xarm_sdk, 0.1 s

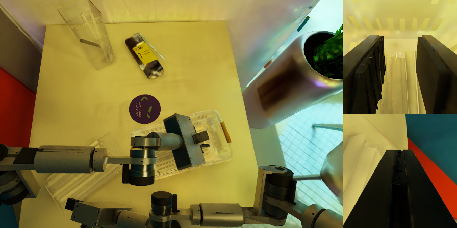R 162 233 65, 24 88 -41, 11 40 91, 0. L 311 -180 91, 11 -59 -80, -98 -19 1, 23. Camera 190 -35 750, 32 -8 -94, -9 -99 5
right.set_servo_cartesian([161.7, 232.7, 64.9, 114.2, 0.0, 164.5])
right.set_gripper_position(0)
left.set_servo_cartesian([310.6, -179.8, 90.9, 179.5, -37.1, -78.6])
left.set_gripper_position(273)

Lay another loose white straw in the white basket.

right.set_servo_cartesian([163.2, 231.3, 63.3, 115.4, -0.2, 164.1])
left.set_servo_cartesian([309.4, -171.4, 127.9, 179.0, -37.2, -78.1])
left.set_gripper_position(293)
